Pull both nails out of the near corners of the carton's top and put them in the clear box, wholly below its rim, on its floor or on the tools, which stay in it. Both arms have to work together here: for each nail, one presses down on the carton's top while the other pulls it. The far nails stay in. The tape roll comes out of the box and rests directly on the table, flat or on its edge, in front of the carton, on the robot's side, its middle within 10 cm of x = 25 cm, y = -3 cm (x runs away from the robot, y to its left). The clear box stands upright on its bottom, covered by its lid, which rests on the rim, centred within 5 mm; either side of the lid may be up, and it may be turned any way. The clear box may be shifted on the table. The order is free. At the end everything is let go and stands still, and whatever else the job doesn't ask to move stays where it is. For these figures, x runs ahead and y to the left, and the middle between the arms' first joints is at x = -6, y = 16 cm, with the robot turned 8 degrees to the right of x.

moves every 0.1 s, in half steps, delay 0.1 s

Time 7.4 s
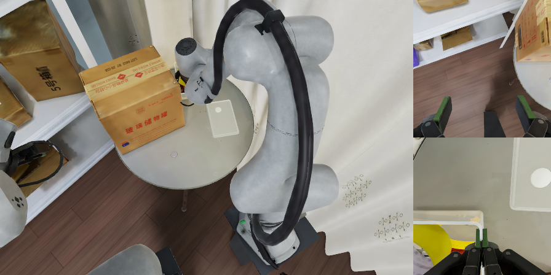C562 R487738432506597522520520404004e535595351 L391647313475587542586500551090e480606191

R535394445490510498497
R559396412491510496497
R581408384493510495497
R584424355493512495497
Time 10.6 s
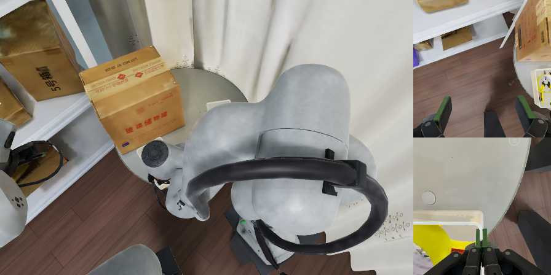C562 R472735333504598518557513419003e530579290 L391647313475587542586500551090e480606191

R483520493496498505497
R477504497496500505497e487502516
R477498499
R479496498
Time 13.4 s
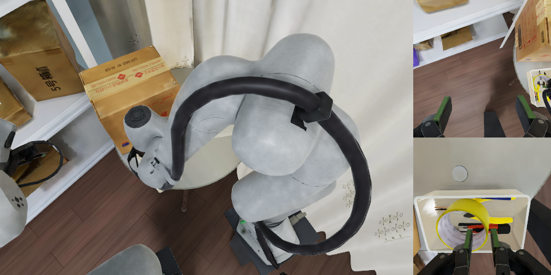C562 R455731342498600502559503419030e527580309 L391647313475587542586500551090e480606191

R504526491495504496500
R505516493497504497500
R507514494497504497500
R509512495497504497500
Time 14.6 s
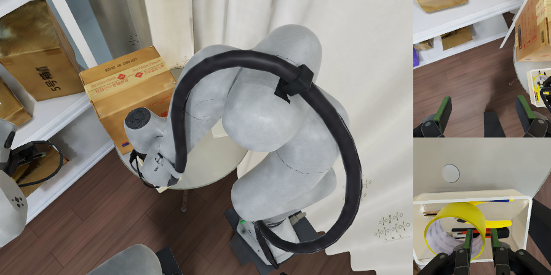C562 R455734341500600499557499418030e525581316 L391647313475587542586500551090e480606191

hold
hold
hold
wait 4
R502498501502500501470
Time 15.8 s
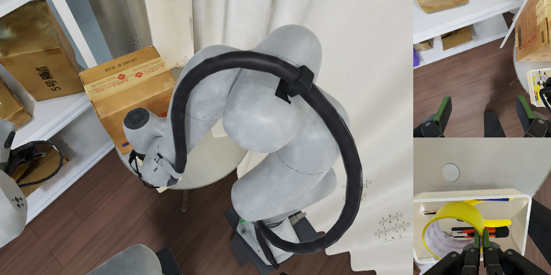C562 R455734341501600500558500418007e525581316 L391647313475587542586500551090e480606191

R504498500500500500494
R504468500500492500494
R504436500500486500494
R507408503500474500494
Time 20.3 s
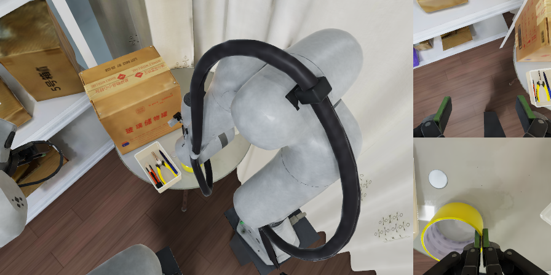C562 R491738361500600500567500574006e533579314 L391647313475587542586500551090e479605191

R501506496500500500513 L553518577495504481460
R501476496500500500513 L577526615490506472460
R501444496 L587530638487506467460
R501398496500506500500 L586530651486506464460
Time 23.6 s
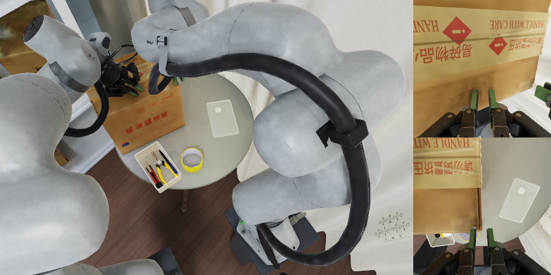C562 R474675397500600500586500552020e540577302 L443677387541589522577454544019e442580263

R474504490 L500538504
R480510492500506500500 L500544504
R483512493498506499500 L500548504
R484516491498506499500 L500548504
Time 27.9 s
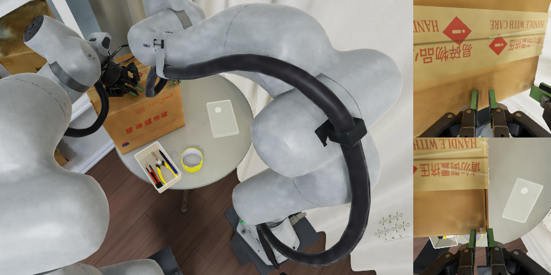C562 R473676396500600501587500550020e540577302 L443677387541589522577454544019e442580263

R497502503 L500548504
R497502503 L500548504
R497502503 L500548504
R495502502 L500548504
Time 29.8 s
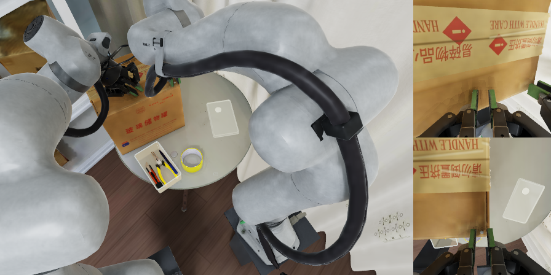C562 R472678397500600499586501550020e539578304 L443677387541589522577454544019e442580263

R499514504 L500548504
R498510506 L500548504
R499510504 L500548504
R499510504 L500548504
R499510504 L500548504
R499510504 L500548504
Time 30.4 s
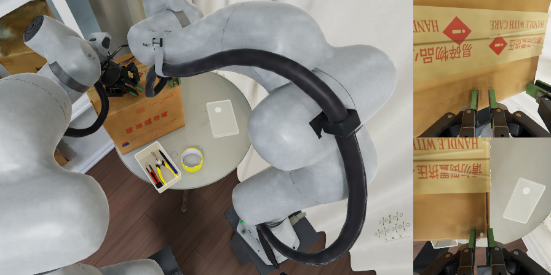C562 R472678397500600499586501550020e539578304 L443677387541589522577454544019e442580263

R499510502 L500548504
R503510499 L500548504
R503510497 L500548504
R503510497 L500548504
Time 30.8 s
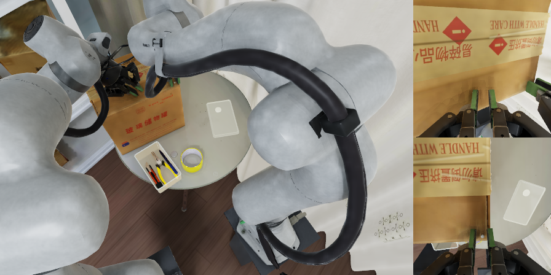C562 R471679398499600500587501550020e539578304 L443677387541589522577454544019e442580263

R505510498 L500548504
R505510498501502498480 L500548504
R505510498501502498480 L500548504
R506510496501502498482 L500548504
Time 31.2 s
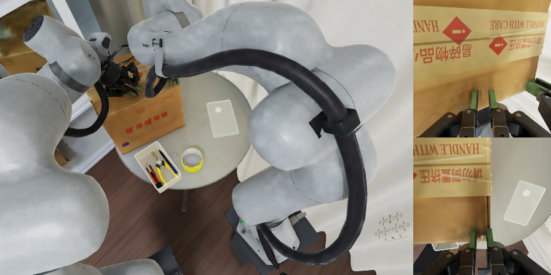C562 R471679398499600500587501550012e539578304 L443677387541589522577454544019e442580263

R503510493499502497493 L500548504
R501482492 L500548504
R503454493 L500548504
R503426493 L500548504
R503398493 L500548504
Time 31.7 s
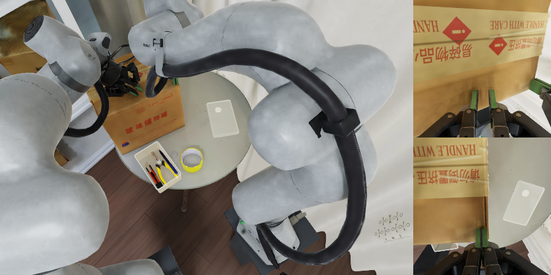C562 R472678398499600500587501549004e539578304 L443677387541589522577454544019e442580263

R500388472498508499496 L500548504
R500390452497516503496 L500548504
R498424418493530508496 L500548504
R495454384487540512496 L500548504
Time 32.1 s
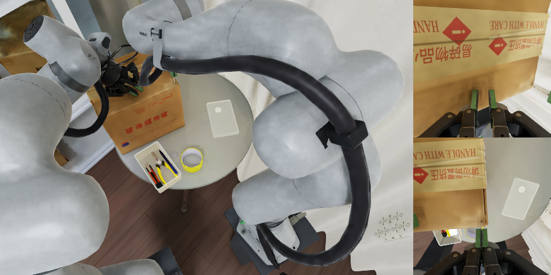C562 R471666396499600500590501543004e541577299 L443677388541589522577454544019e442580263

R491490365484546513496 L501520507
R495516360484548513496 L503492510
R494542364484548513496 L488468497497502507500
R489560371486550514496 L474446485495502513500
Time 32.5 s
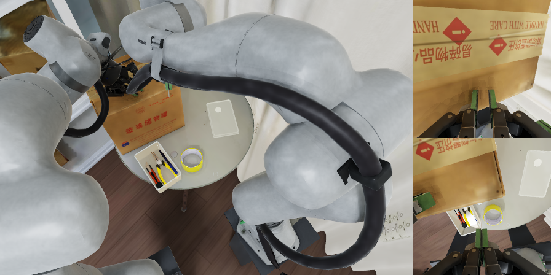C562 R469667381493600493597508524004e544578291 L442677388540589522577454544019e442580262

R482578383486550514496 L448448458488500525500
R478590388486550514496 L427456434482500534500
R474596397484548513496 L411470415478498539500
R472598403484548513496 L405480408476498540500
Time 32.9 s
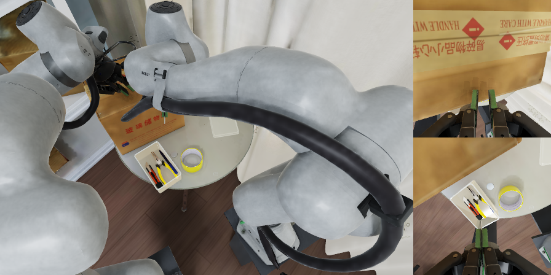C562 R465684362485598487599515496004e546579284 L434671381526595515584470546019e443579258

R469600410482548512496 L405488404476498540500
R465602415480546512496 L407492403476498540500
R463604431482540508496 L427512419480498533500
R461604446484534507496 L448530436486498525500
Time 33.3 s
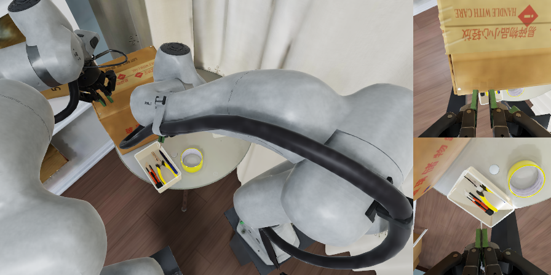C562 R461701350477596483594518472004e545579286 L419670369506600503588493548019e444578253

R463600468487524506496 L473530459492498514500
R466596482490516504496 L488522476494498509500
R471590493491510505496 L494508489
R473586498494504504496 L495500496
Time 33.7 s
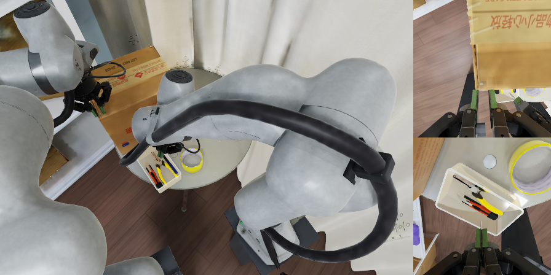C562 R459715346475595483591517462004e539578294 L416674364502600499588499548019e444578252

R475574499494498504496 L496498499
R477564499496496505496 L496498499
R472546500495496507496
R469530503497496507496
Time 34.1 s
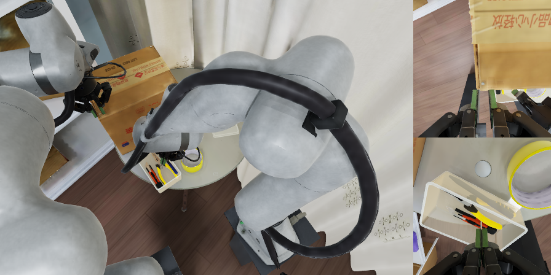C562 R460729346475595482590515459004e531579307 L416673364500600499587501549019e445578251

R467512502497496507496
R467500502499496508496
R469490503499496508496
R471486501499496508496
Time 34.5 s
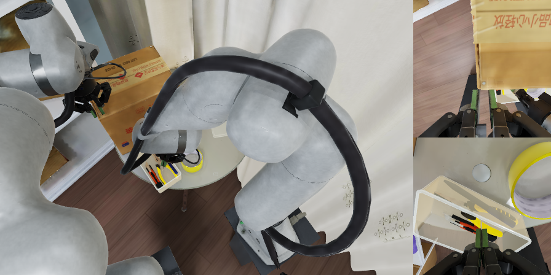C562 R460732346475595481590515459004e527580311 L416673363500600499587501549019e445578251

R473486502499496508496
R473486502499496508496
R478488502498496506496
R485492500
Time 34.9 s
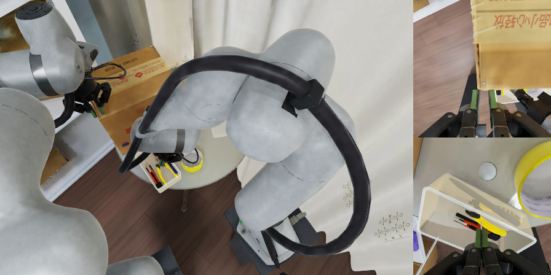C562 R457731346473595481590517460004e527580312 L416673363500600499587501549019e445578251

R493496497
hold
hold
R504502500
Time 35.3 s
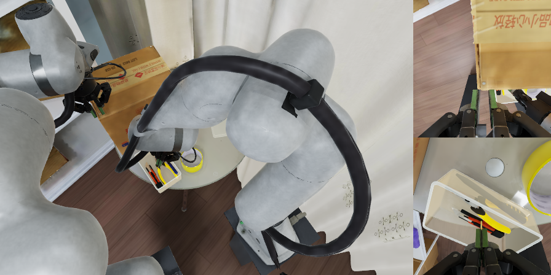C562 R456730346472594480590518461004e527580312 L416673363500600499587501549019e445578251

hold
hold
hold
hold
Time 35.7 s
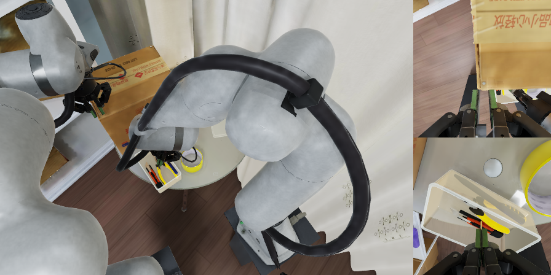C562 R456730346473594480590518461004e527580312 L416673363500600499587501549019e445578251

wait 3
R500498500500500500515
R500498500500500500515
R502452501500500500515
R503406499500500500505
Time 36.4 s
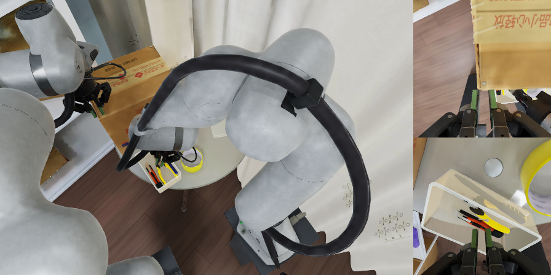C562 R456730346472594479590518461019e529580310 L416673363500600499587501549019e445578251

R504364501
R509334504506502500500
R514324508507498503500
R518324514509496504500
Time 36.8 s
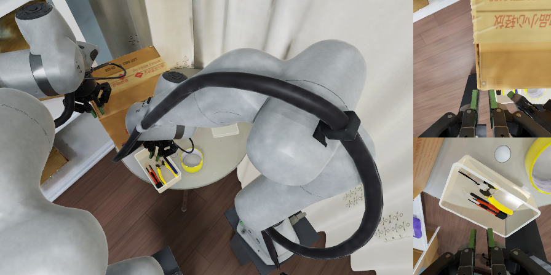C562 R453714346471593476591519463019e536578300 L416673363500600499587501549019e445578251

R517332526510490506500
R513342538512484509500
R502354555512478513500
R493364566514470519500
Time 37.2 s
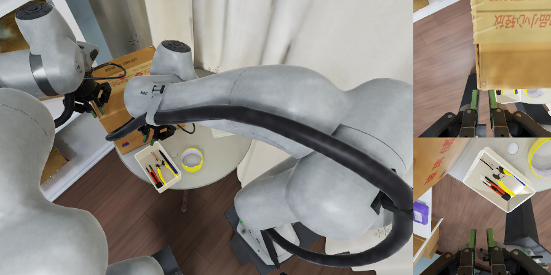C562 R452686350466591478592528472019e548579285 L416673363500600499587501549019e445578251

R480384589513464520500
R469402604516460519500
R453442623516462515500
R440476635513464510500
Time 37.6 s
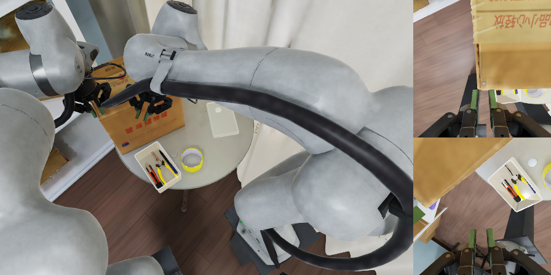C562 R449668362458588479591542492019e548579288 L416673363500600499587501549019e445578251

R429512640511468504500
R424532642508470501500
R439550609505478498500
R455560579503486497500
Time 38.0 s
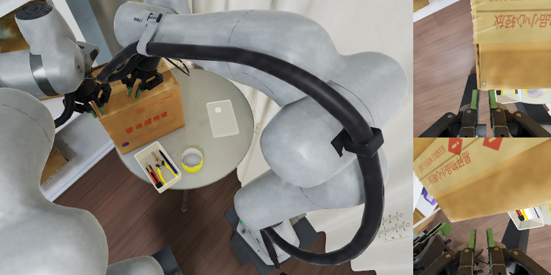C562 R441668378457588478589545505019e541577301 L416673363500600499587501549019e445578251

R473556545503492497500
R485548526505496498500
R494536515505498498500 L497508507
R496532509507500499500 L494518515
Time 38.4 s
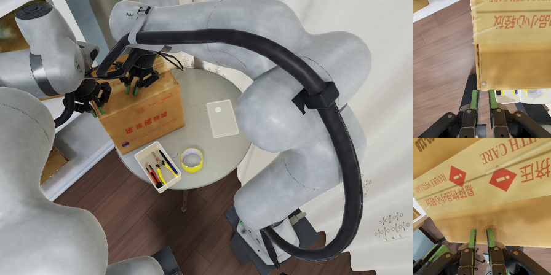C562 R437677385459588475589545509019e535579312 L416673364500600499587501549019e445578252

R495532507507500499500 L493526517501502498500
R495542507 L492532514
R496552505 L494532509
R497560503 L494530504
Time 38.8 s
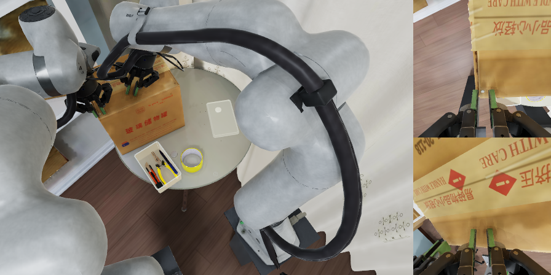C562 R437677385458588476589545510019e534579313 L415677366500600499587501549019e444578254

R497560503 L496520500
R499560502 L496512499
R499560502 L497512497
R499560502 L497512497
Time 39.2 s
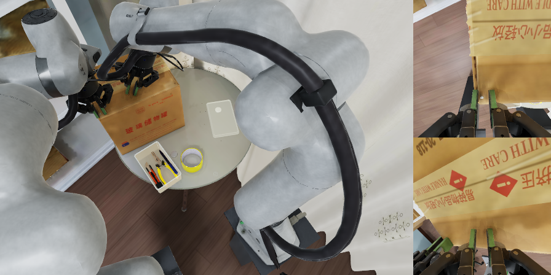C562 R437677385458588476589545510019e534579313 L415679367500600499587500549019e443578255

R499560502 L498512495
R499560502 L498512495
R499560502 L498512495
R499560502 L498512495
R499560502 L499512493
R499560502 L499512493
R499560502 L499512493
R499560502 L499512493501500498481
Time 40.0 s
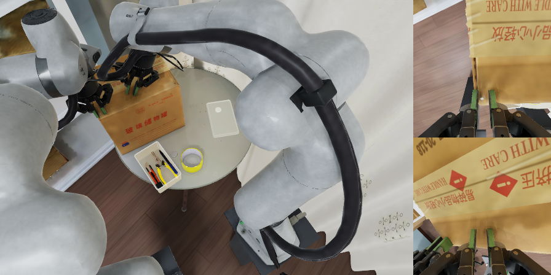C562 R437677385458588476589545510019e534579313 L415679367500600500588500548019e443578255

R499560502 L499512493501500498481
R499560502 L499512493501500498484
R500560500 L502506490499500497494
R500560500 L504478491
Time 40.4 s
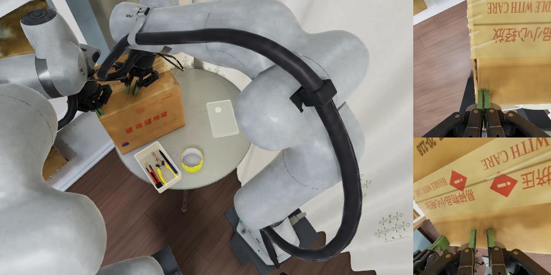C562 R437677386458588476589545510019e534579313 L415679367500600500587500548004e443578255

R500560500 L504450491
R500560500 L504422491
R500560500 L504394491
R500560500 L522388478500510496496
R500560500 L540396469500520494496
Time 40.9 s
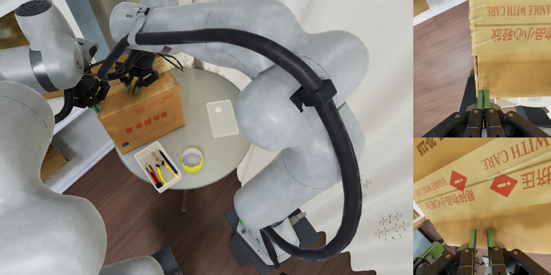C562 R437677386458588476589545510019e534579313 L414670367500600500588500548004e444578253

R500560500 L569430452500534489496
R500560500 L591460439501544487496
R503512499 L605484432501550486496
R506464500 L607500426501552486496
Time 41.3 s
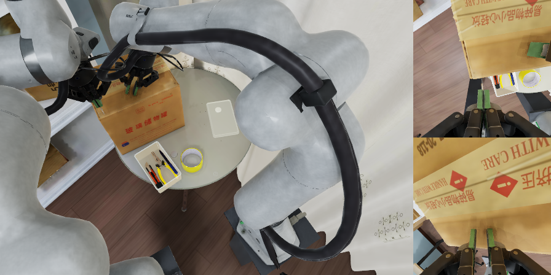C562 R437677386458588476589545510019e534579312 L423663363504600502595496531004e446577246

R544448509510486496500 L600512428503554486496
R581434517519474495500 L590520431505554487496
R617448525526462495500 L578530441508554486496
R637470529528458494500 L567538451510552487496
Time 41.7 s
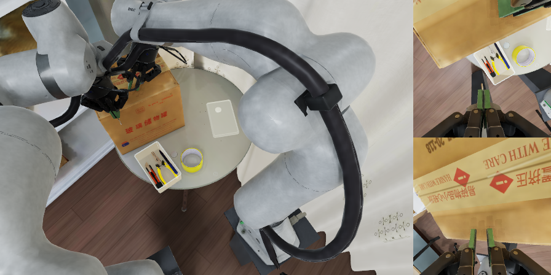C562 R441671388460589477588544519019e536578311 L434667356509600500599491507004e448577240

R647492526529454492500 L555548459512552486496
R649508521529452492500 L546554467512552486496
R644518517529450492500 L540560471512554486496
R641520513530450490500 L536562475514554486496
